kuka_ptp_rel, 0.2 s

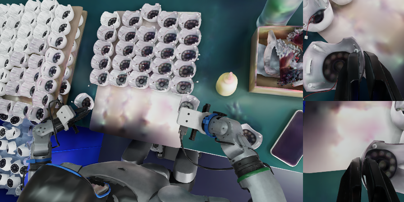R joints -26 -79 40 -22 42 9 44, 213 -112 61, 12 73 -68, 99 -11 5, 6. L joints 36 50 40 -24 -21 17 -61, 186 259 56, 61 -47 -64, -71 -69 -16, 7. Camera 168 -186 709, 12 29 -95, 17 -95 -27

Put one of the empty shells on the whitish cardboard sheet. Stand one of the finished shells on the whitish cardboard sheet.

R: PTP_REL {A1 -0.60, A2 0.45, A3 -0.09, A4 -1.88, A5 0.32, A6 2.98, A7 -1.67}
R: GRIP(0.0)
L: PTP_REL {A1 -0.67, A2 0.97, A3 -1.30, A4 -1.67, A5 0.12, A6 0.53, A7 0.28}
L: GRIP(0.0)
